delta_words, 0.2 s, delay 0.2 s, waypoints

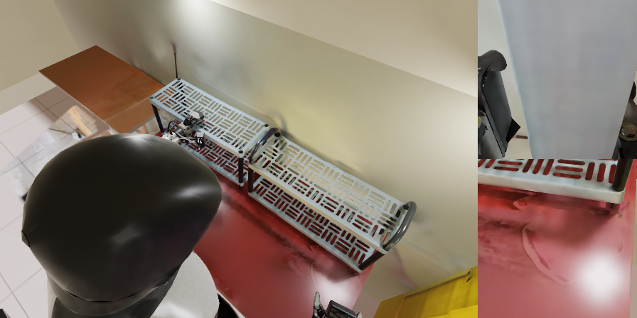R 304 901 126, 44 29 85, 89 0 -46, 120. L -175 832 853, 66 -2 75, 0 100 2, 56. Camera 1111, 0 80 60, 100 0 0

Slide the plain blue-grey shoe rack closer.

L right 1 down 1 tipnear 1 close 4
